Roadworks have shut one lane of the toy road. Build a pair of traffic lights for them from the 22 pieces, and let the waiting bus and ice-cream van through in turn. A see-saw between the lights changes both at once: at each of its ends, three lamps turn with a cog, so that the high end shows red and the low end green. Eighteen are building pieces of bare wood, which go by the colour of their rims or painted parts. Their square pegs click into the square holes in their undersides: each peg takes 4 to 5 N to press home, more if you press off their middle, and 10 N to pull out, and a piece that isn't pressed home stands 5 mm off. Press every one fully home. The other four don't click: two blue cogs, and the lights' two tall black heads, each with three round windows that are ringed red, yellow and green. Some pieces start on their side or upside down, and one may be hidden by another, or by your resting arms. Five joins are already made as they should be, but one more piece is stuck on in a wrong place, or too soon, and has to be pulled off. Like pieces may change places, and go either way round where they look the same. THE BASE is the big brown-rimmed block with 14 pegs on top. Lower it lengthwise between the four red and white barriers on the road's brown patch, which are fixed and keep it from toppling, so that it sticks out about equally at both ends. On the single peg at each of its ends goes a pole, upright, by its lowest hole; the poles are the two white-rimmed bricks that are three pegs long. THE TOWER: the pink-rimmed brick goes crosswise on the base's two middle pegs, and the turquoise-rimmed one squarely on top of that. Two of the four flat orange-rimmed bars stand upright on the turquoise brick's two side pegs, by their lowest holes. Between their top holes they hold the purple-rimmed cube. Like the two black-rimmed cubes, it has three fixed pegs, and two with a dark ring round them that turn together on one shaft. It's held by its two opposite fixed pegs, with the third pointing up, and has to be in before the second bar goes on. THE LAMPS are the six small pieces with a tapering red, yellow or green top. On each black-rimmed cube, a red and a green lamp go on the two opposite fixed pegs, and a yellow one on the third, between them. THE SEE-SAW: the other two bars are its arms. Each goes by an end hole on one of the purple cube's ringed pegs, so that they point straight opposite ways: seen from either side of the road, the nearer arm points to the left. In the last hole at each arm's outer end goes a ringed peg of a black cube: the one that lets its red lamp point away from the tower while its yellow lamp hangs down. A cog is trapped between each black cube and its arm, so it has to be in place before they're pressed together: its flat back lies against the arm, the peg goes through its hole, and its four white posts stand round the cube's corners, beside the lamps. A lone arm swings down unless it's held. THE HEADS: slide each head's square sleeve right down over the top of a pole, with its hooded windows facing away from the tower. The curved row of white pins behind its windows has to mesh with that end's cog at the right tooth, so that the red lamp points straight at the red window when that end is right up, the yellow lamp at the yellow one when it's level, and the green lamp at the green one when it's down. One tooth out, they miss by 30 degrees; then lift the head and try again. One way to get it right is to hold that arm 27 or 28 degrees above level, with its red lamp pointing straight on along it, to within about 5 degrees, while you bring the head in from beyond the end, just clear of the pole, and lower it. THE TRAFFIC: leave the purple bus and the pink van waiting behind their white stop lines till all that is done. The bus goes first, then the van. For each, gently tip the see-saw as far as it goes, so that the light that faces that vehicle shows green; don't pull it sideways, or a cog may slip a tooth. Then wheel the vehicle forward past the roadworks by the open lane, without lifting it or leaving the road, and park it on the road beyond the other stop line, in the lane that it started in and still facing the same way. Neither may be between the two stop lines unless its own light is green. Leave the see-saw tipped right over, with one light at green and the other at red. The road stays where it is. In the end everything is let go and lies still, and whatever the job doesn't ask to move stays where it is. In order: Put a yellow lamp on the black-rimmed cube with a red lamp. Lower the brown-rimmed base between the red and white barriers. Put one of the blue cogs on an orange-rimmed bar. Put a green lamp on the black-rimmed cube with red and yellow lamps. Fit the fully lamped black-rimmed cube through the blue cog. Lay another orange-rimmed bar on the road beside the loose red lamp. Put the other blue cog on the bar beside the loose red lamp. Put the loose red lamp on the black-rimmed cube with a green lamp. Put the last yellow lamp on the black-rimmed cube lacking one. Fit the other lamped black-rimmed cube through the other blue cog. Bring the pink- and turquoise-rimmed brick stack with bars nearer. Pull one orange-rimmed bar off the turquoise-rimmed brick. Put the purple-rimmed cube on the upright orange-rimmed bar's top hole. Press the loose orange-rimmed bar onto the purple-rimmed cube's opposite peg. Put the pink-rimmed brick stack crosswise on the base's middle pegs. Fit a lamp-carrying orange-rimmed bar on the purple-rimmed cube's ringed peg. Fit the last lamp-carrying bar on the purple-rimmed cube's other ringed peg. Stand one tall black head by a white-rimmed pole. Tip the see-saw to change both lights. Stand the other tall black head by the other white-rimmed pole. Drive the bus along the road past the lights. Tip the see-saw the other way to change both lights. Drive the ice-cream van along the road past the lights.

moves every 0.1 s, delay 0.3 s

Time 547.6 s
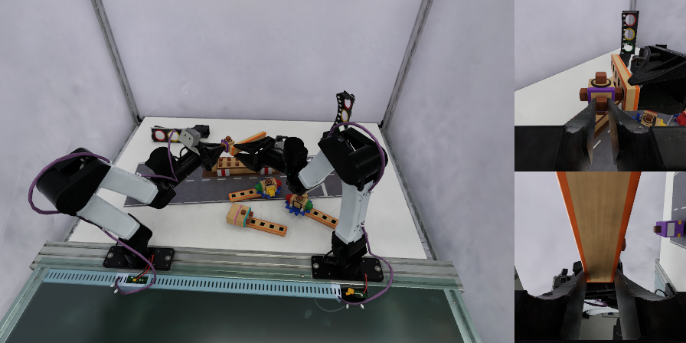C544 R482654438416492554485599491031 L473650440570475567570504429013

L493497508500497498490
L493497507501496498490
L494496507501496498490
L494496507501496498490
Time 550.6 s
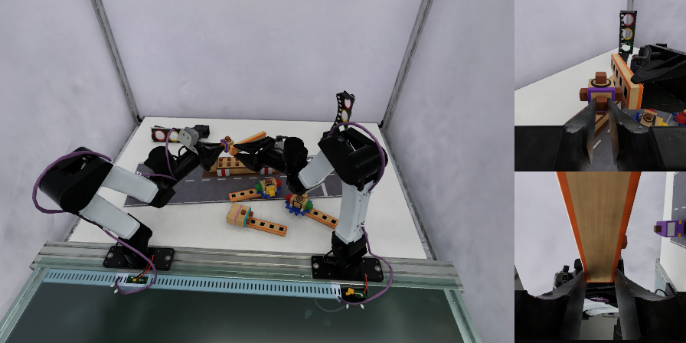C544 R482654438416492554485598491031 L473651441571475566569503427013

L500498499
L501497498
L501498499
L501498499
L501498499
L501498499
L501498499
L501498499
L501498499
L501498499
L500498499
L501498499
L501498499
L501498499
L501498499
L501498499
L500498499
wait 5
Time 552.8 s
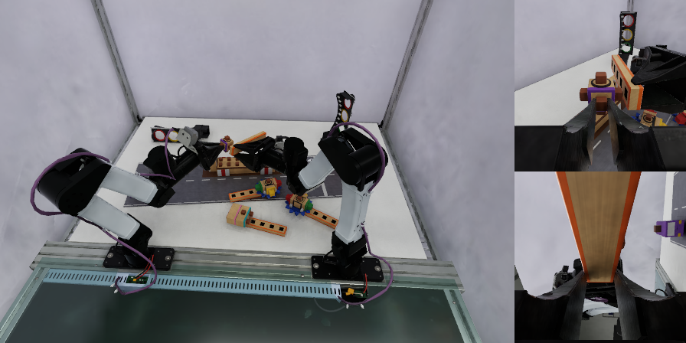C544 R482654438416492554485598491031 L472650441571475566569503427013

hold
hold
L501498499
L501498499
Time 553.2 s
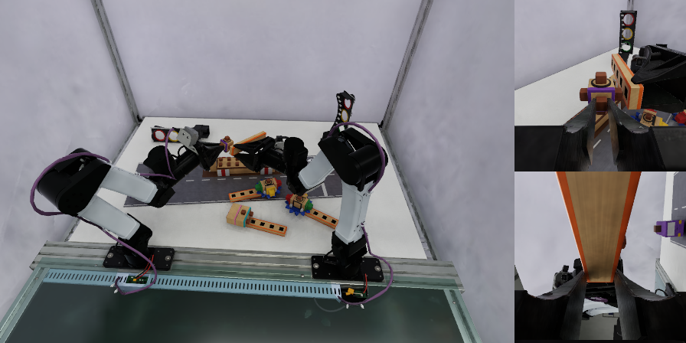C544 R482654438416492554485598491031 L472650441571476566569503427013

L501499498500501500490
L501500499
L502501498
L504501497500502500490
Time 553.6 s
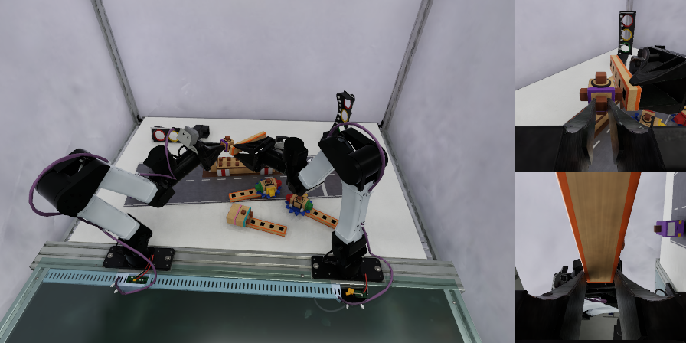C544 R482654438416492554485598491031 L473650440571475566568503427013

L504501497
L502501498
hold
hold
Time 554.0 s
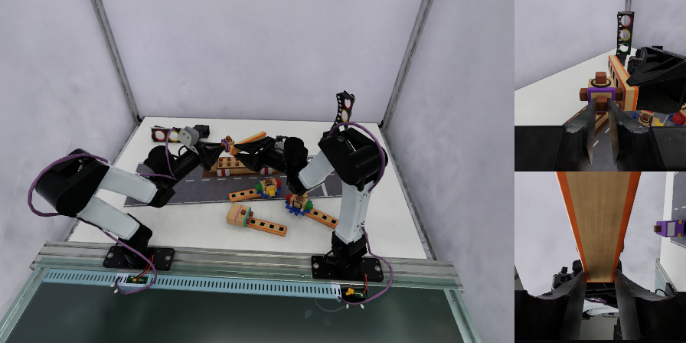C544 R482654438416492554485598491031 L473650440572475565568503427013

R500500503500502500490 L508502490500505500490
R501500506500503500490 L516503481500510501490
R501500508499504500490 L521504475499513502490
R502500510499505500490 L524505471499516502490
R502500511499505500490 L526505467499518503490
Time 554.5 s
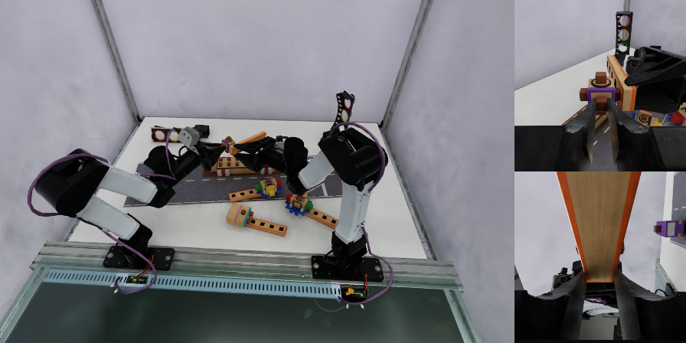C544 R482654438416492554485598491031 L474650440572475565567503426013

R502500513499506500490 L529507464499521503490
R502501513499507500490 L531507461499523503490
R502501514499507500490 L533508460499525503490
R502501515499507500490 L535508457499526503490
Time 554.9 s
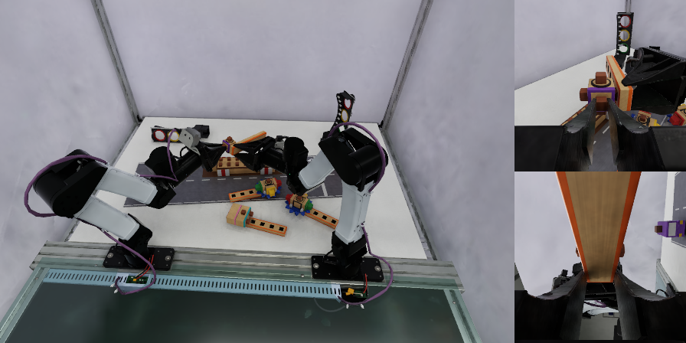C544 R482654438416492554485598491031 L474649439571475566569503427013

R503501516499508500490 L536508456499528503490
R502501516499508500490 L538509454498529503490
R502501516499508500490 L537509454498530503490
R503501517499508500490 L538509452498531503490
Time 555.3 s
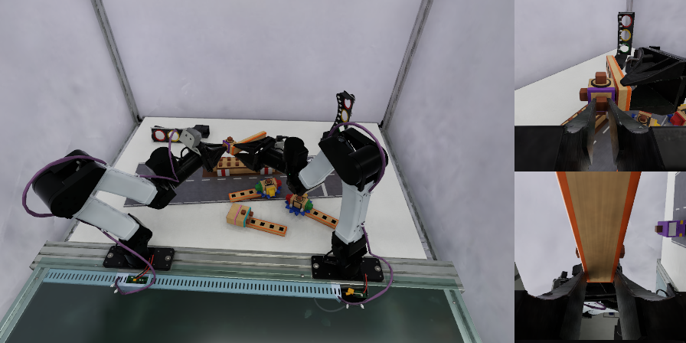C544 R482654438416492554485598491031 L475649438570475567569503428013

R503500518499509500490 L539510450498532503490
R502501517499508500490 L538510451498531503490
R502501517499508500490 L538510451498531503490
R502500517499508500490 L538509452498531503490
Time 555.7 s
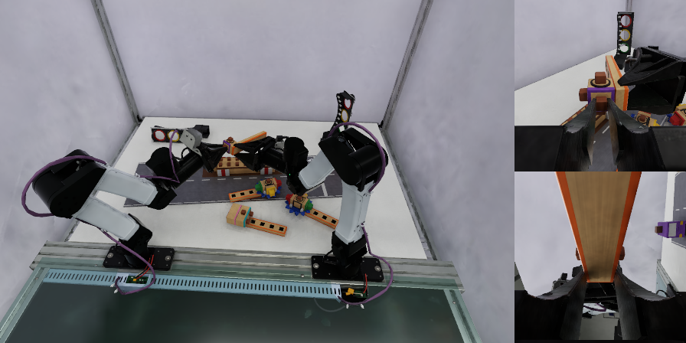C544 R482654438416492554485598491031 L475649438570475567569504428013

R502500517499508500490 L538510452498531503490
R502501517499508500490 L538509452498531503490
R502501517499508500490 L538510451498531503490
R502501517499508500490 L538510452498531503490
R502500517499508500490 L538509452498531503490
R502500513499506500490 L532508459498526502490
R501500510499505500490 L526507466498521502490
R501500506500503500490 L520506474499517502490
R500501502500501500490 L514504481499512501490
R500501501500500500490 L510503486499509501490
R499501498 L506502491500506501490
R499500497500498500490 L503501494500503500490
R499501497 L503501495500503500490
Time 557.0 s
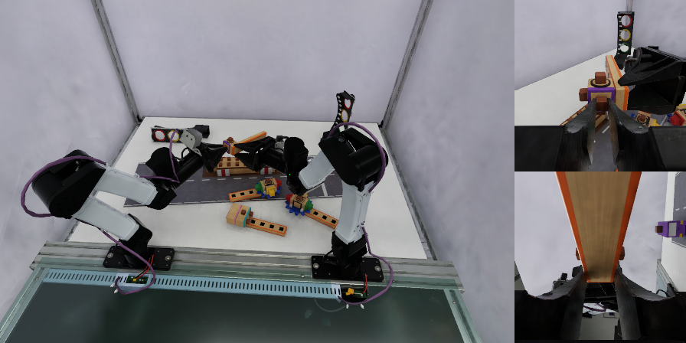C544 R482654438416492554484598491031 L475649438570476567570504428013

R500500498 L501501498500501500490
R499500498 L499500500500500500490
R500500498 L497500502500498500490
R499500498 L495499505501497500490
R499500497 L493499507501495500490
R499500497 L492499508501494499490
R499500497 L492499508501494499490
R499500498 L492499508501494499490
R499500497 L492499508501494500490
R500501498 L493499507501495499490
R499500498 L493499507501495499490
L493499507501495499490
R499500498 L493499507501495500490
L493499507501495500490
L493499507501495499490
L493499507501495499490
L493499507501495499490
R499500498 L493499506501495500490
R500500498 L493499506500495500490
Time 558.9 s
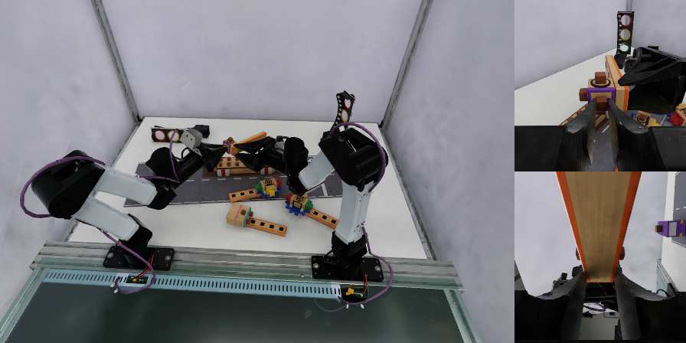C544 R482654438416492554484598491031 L475649438570476567569504428013

R500500498 L493499506500495500490
R499500498 L493499506500495500490
R499500497 L493499506500495500490
R499500498 L493499506500495500490
R500500498 L493499506500495500490
R499500498 L493499506500495500490
R499500497 L494499506500495500490
R499500498 L498500502500498500490
L502501498500501501490
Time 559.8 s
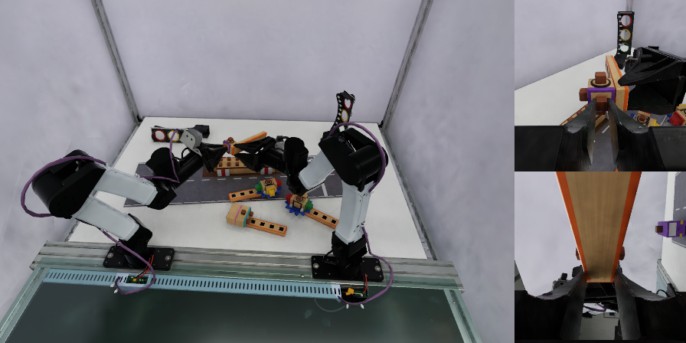C544 R482654438416492554484598491031 L475649438570476567570504428013

L502501498501501501514
R500500498 L502501499501501501514
R499500498 L502501499500501501513
L505501495500504501500
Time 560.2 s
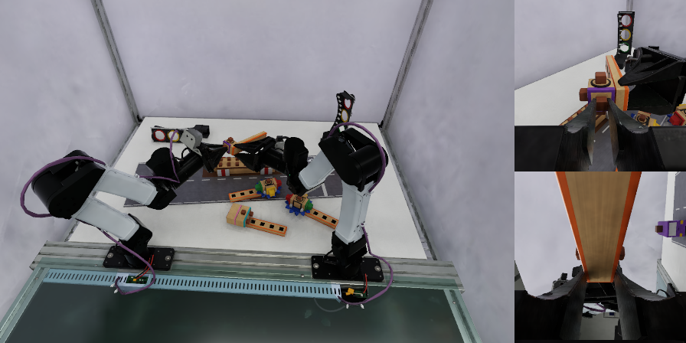C544 R482654438416492554484598491031 L475649438570476567570504428013

R499500498 L506501495500505501500
L506501495500505501500
L506501495500505501500
L505499493500505501500
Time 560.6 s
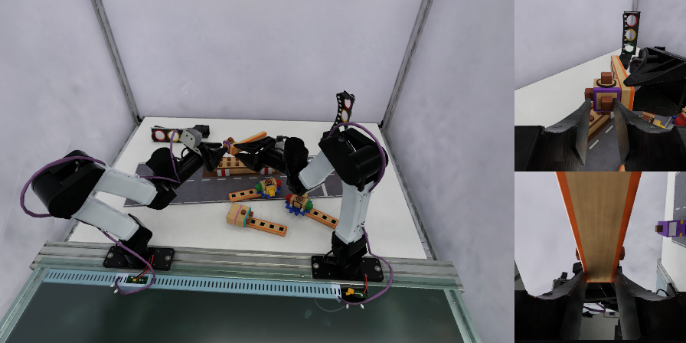C544 R482654438416492554484598491031 L474649439568476569572504431026

L504498491500505501500
L501494488500505501500
L499491486501505500500
L496488485501504500500
R501502503 L495489486501504499500
R501503503 L496494488500503500500
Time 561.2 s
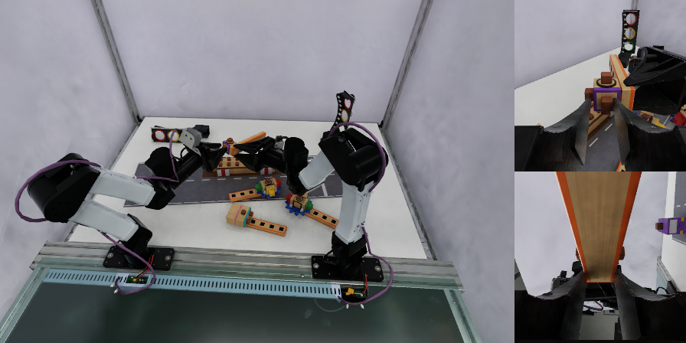C544 R482653437415492553484598491031 L474649438568477569572504430026

R501503503 L498499489499504502500
R501503503 L503509489496507505500
R501503504 L506512488496508505500
R501503504 L507511488496508505500
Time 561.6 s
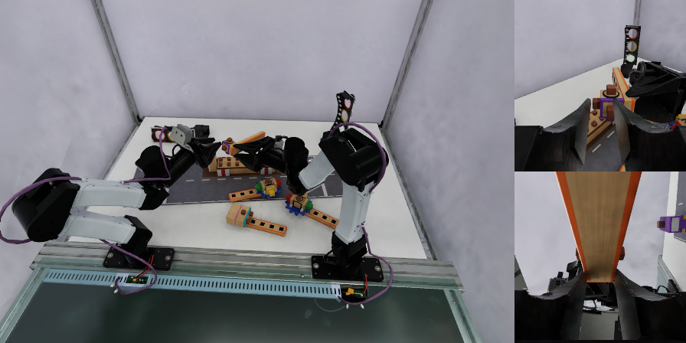C544 R482653436415491551484598491031 L470642435565471570574503432026

R501502504 L509511488496509505500
R501502504 L509510487496509505500
R501502504 L511510488497510505500
R501502504 L512510490497510504500
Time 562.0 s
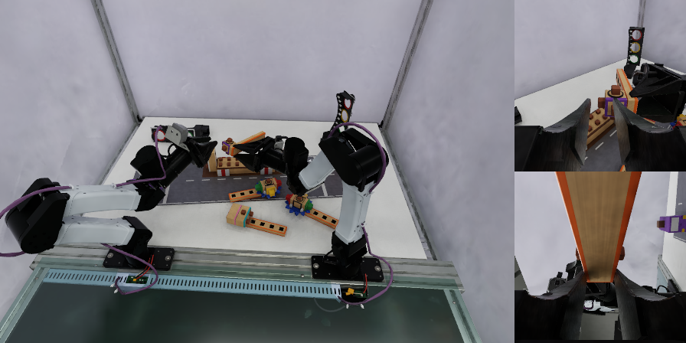C544 R482653436415491552484598491031 L467640434563471572575503434026

R501503504 L514511491498510504500
R501503503 L514510492498510504500
R501502503 L514509492498510504500
R501502503 L513509491498510504500
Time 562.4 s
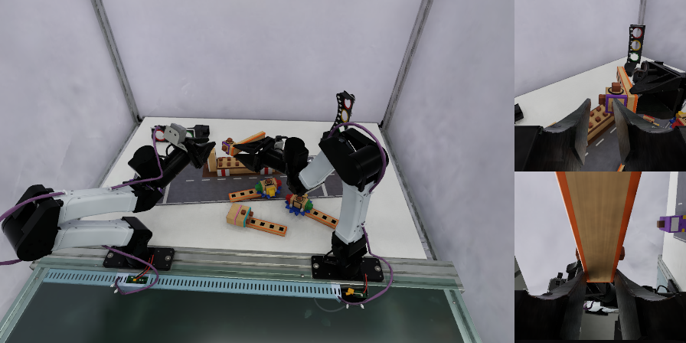C544 R482653436415491552484598491031 L466640434563472572576503435026

R501503503 L514509491498510503500
R501502503 L514509491498510503500
R501502503 L514508491499510503500
R501502503 L514508491499510503500
R501502503 L514508491499510503500
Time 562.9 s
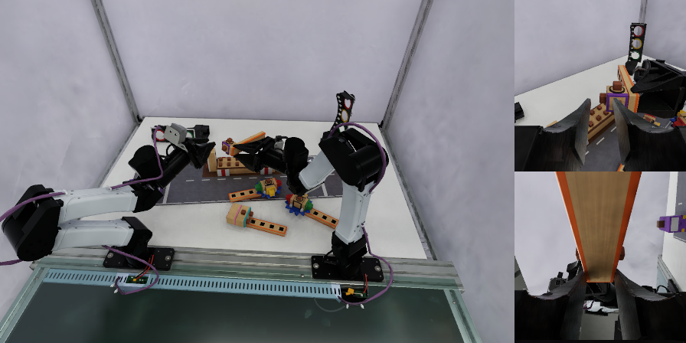C544 R482653436415491552484598491031 L466640434563473573576503435026

R501502503 L514507490499510503500
R501502503 L514507490499510503500
R501502503 L513506490499510503500
R501501502 L513506490499510503500
R501501502 L513507490499510503500
R501501502 L513506490499510503500
R501501502 L513506491499509503500
R501501502 L513506491499509502500
R501501502 L513506491499509502500
R501501502 L513506491499509502500
R501501502 L512505490499509502500
R501501502 L512504490499509502500
R501501502 L512504491499509502500
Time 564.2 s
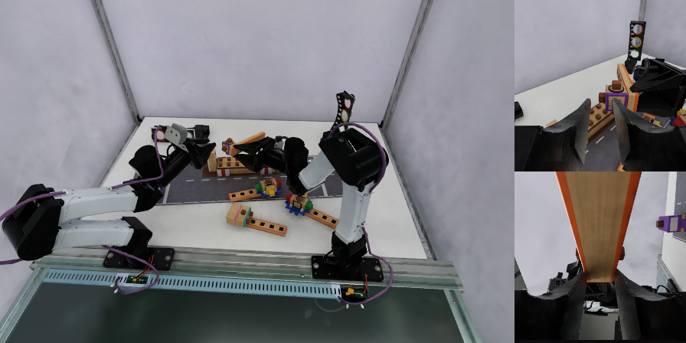C544 R482653436415491552484598490031 L466641434564474572576503435026

L511504491499509502500
L511504491500508502500
L511504491499508502500
L510504492499508502500
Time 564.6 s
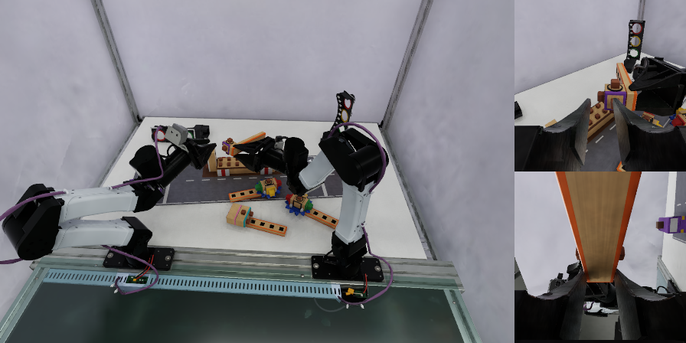C544 R482653436415491552484598491031 L466641434565474572575503434026

R500502504501501497490 L510504492499508502500
R500503508502502495490 L510503492499508501500
R504505517503503489490 L509505496498507504540
R506504524505504484490 L509507499497507506540
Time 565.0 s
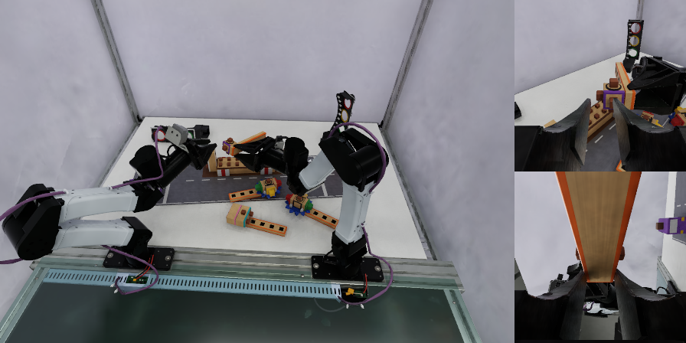C544 R482653437415491553484598491031 L466642434565474572575503433026

R510499529507504480490 L506513507494506512540
R511493528509502477490 L504519513491506517524
R514493522508499475490 L500527517487506522519
R517497518507497473490 L498533517484508525508
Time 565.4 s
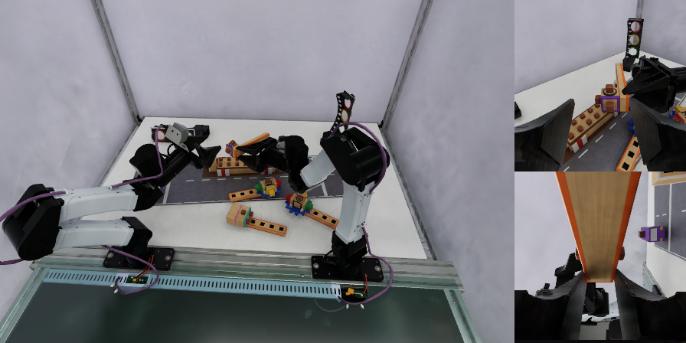C544 R485659442418502557496599491031 L466641435566476572574504433067

R519501510504495473490 L494538513480510525500
R521502503503494473490 L491541509477511523500
R523500495502491473490 L489541502474512520500
R524496490502490474490 L488539496472513517500
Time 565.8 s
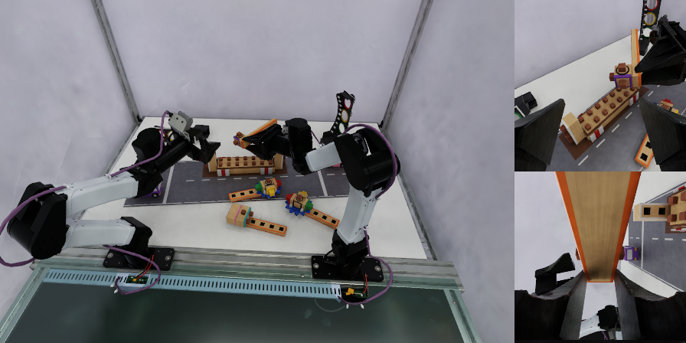C544 R490657451422513562515599497031 L464643442565490575576509436087

R525493484501488475490 L488535489469514513500
R525493478501486476490 L487532484468514509500
R524494470499484476490 L490527478467514504500
R523494464498483476490 L493524473466513500500
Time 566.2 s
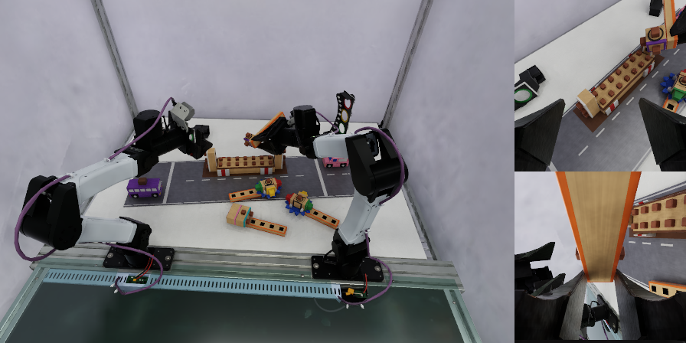C544 R499659454428533561541591499031 L457649450564517575574512434087

R522494458497481477490 L498519470466513496500
R521494453496480478490 L501515468466512494500
R519496450495478479490 L504510468466511491500
R517498448494477479490 L507507468466510489500
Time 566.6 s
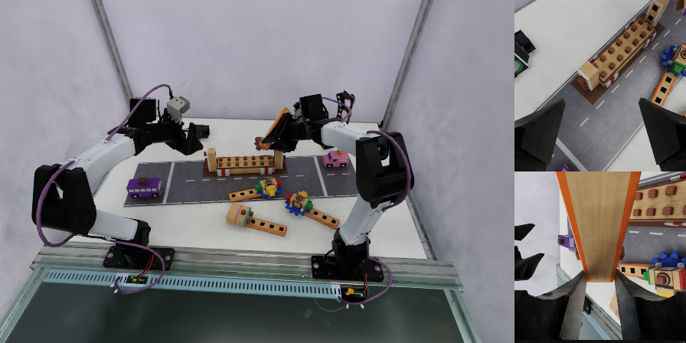C544 R508658448434552554564577505031 L449654451563542565572499431087

R514500448493477480490 L511504469466509488500
R511501447493477481490 L514502469466507487500
R509502448493476481490 L518500470466506486500
R506503449493475482490 L520498471465504486500
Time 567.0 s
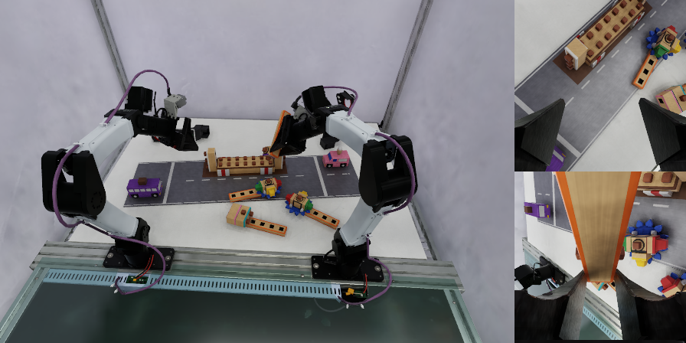C544 R514659439438566542576563513031 L446656449565555552570481432087

R504503452493475482490 L524498473464503486500
R504506456493476483490 L526498475464502487500
R503509459493476482490 L531499475464502488500
R503512462492476482490 L535500475463502489500
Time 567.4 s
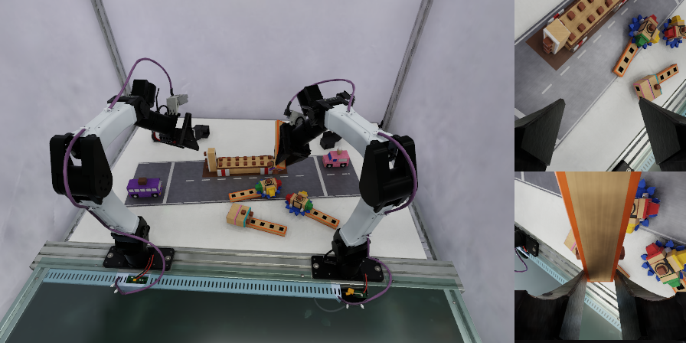C544 R518661426445579526583549526031 L447656446569563536568462438087

R502512465493476482490 L539501475463502491500
R502511467493477483490 L540503476463501492500
R502511470494477483490 L543505475463500495500
R502510472495477482490 L544507475464499497500
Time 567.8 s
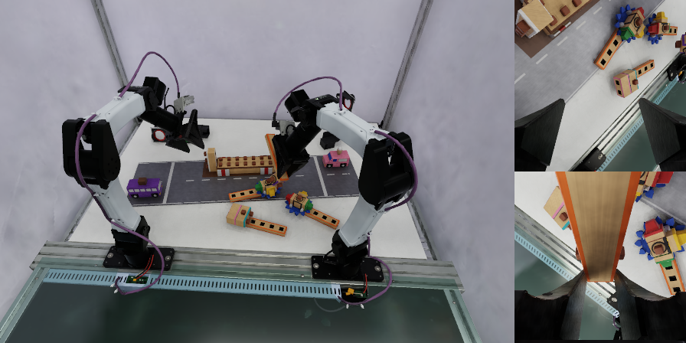C544 R519664416455589511583536543031 L452658445570568521568445452087

R501510474496477482490 L546509474464499500500
R501510474496477482490 L546512474465498503500
R502509477497478483490 L545516473466497506500
R503509479497479483490 L543518471468497509500
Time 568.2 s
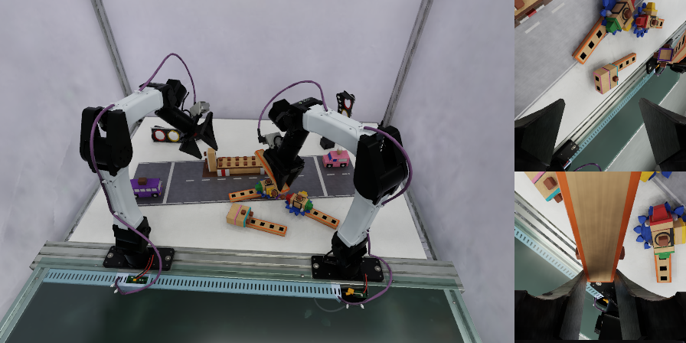C544 R518670407472596498575524562031 L463663443569573499569434470087

R503505483497484487490 L533513474473497507500
R503504484497484486490 L531513474475497508500
R503504484498484486490 L530514473476497509500
R503502485498486487490 L526511475479497508500
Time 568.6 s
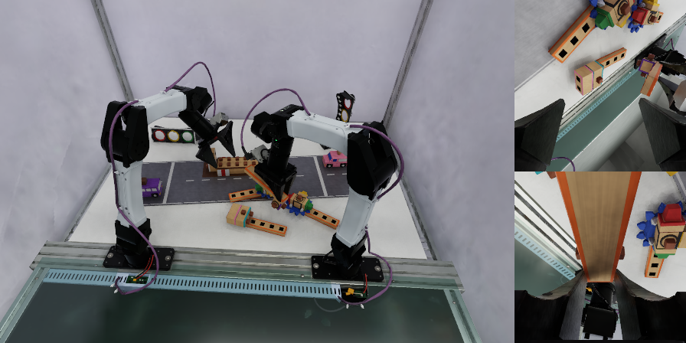C544 R517675402487599492562514577031 L476670439563576482575435486087

R502504483498484486490 L524510473480498507500
R504504483498482485490 L518507475482497506500
R504508483499482484490 L512502481485497504500
R504511484498484485490 L508499482487498502500
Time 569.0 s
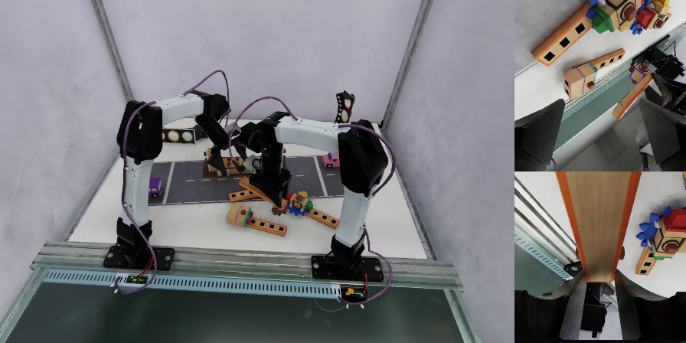C544 R517677400498600492552508585031 L484675437556578474580440494087

R507507488498490488490 L505497483488499501500
R509508491498494491490 L504495484489499500500
R509509492497497493490 L504495483489500500500
R509510491497498494490 L504496483489500500500
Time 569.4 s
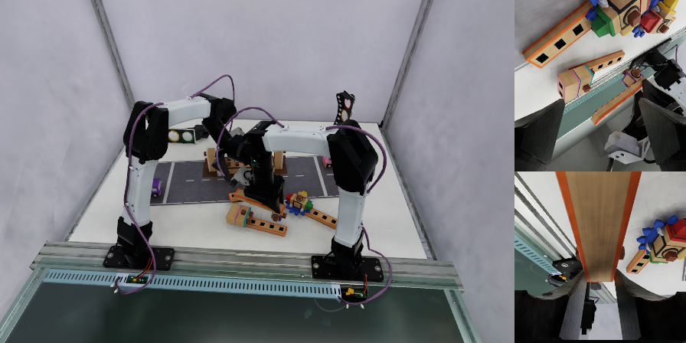C544 R515681397510599495537501593031 L487678435553580471583445499087

R507510491497498494490 L504496483489500499500
R506509491497498495490 L504497483489500499500
R506509491497498495490 L504496483489500499500
R506510491497498495490 L504496483489500499500
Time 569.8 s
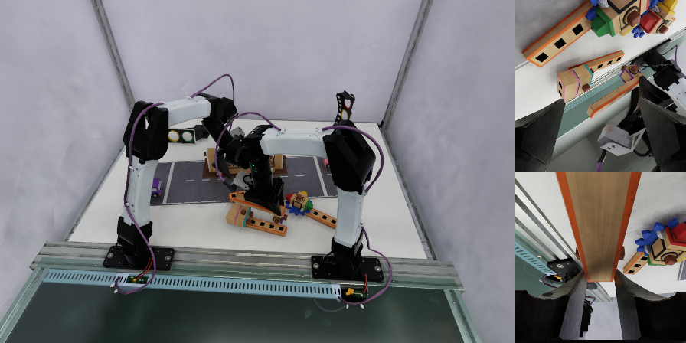C544 R516683397513599495534500594031 L487677435552580471583445499087

R506508490496499495490 L504496483489500499500
R506506490496499495490 L504496483489500499500
R506503490496499495490 L504496483489500499500
R506502490496499494490 L504496484490500499500
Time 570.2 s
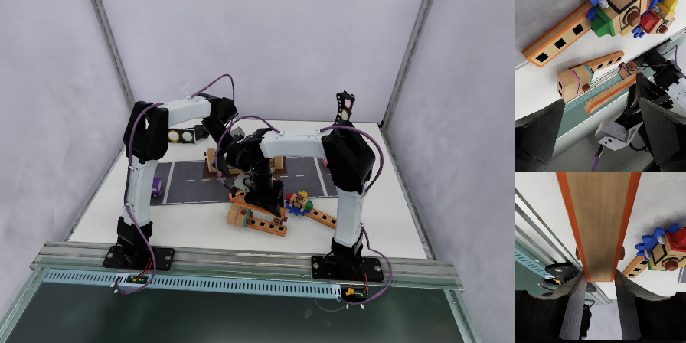C544 R516686397513599496534499594031 L487678435552580471584445499087

R507501490496499494490 L504495487492500498500
R507501489496499494490 L504495491495500498500
R507500490496499495490 L503496494496500498500
R507500490496499495490 L503496495497500498500
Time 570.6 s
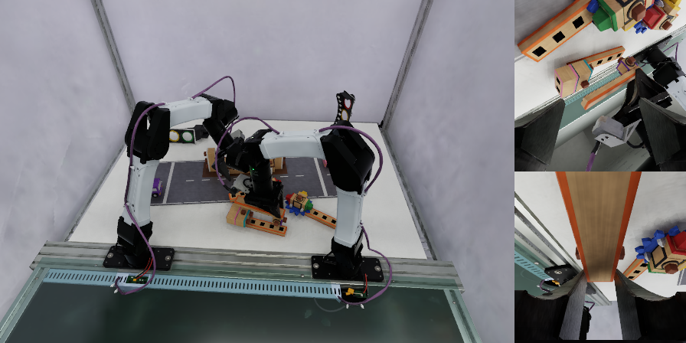C544 R516687397512599496534499594031 L487678433551579467584446502087

R507500490496499495490 L502496496497500497500
R507500489496499495490 L503496497497500497500
R507500490496499495490 L503497497498500497500
R507500490496499495490 L502497497498500498500
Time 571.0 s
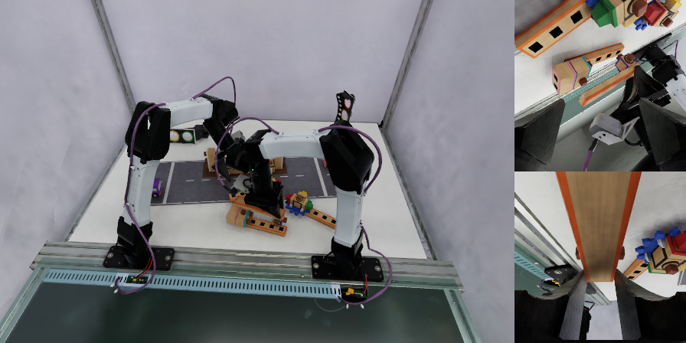C544 R516687397513599496534499594031 L488678431551579465585447503087

R507500490496499495490 L502497497498500498500
R507500490496499495490 L502497497498500498500
R507500490496499495490 L502497497498500498500
R507500490496499495490 L502497497498500498500
R507500490496499495490 L502497497498500498500
R507500491497499495490 L502498498
R506499493497500496490 L501499498
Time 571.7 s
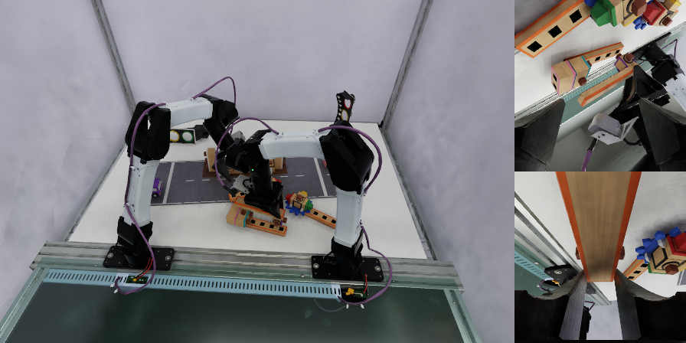C544 R516687397513599496534499594031 L488677431551578465584446504087

R504499496498501498490
R503499498
R502499498
R502499498
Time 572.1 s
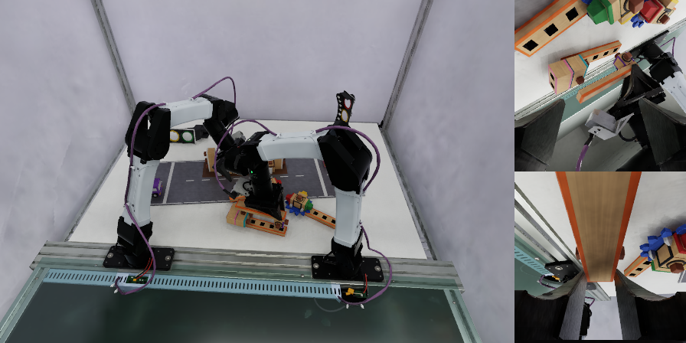C544 R517687395516598494532501595031 L488677431552577464584445504087

R502499498
R502499498
R502499498
R502501498
R502503498500501499490
R502505498
R500505499
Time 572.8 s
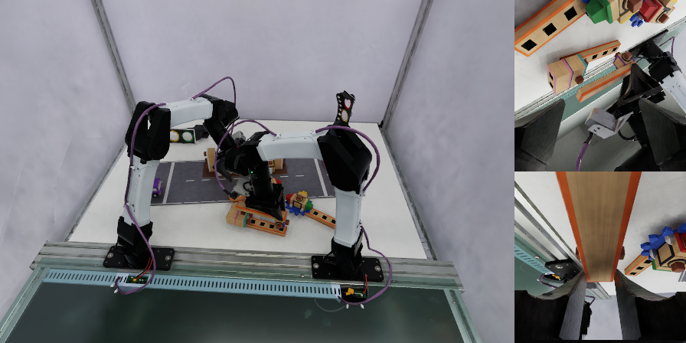C544 R517687395517598493532501595031 L488677431553577464583445504087

R499506499502501499490
R497506500
R496506501
R496505503503501501490
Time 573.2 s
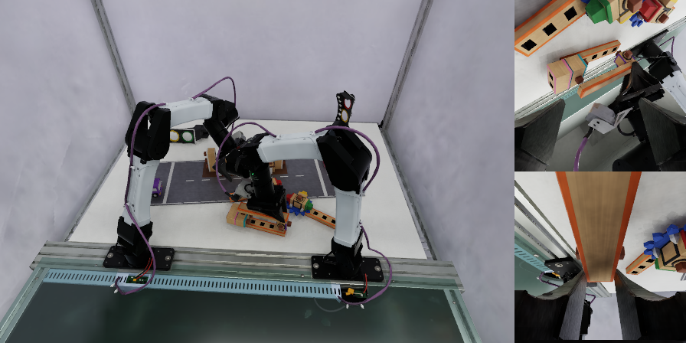C544 R519688394519598492532501595031 L488677431553577464583445504087

R496503504503501501490
R496503504503501501490
R496502504503501501490
R496502504503501501490
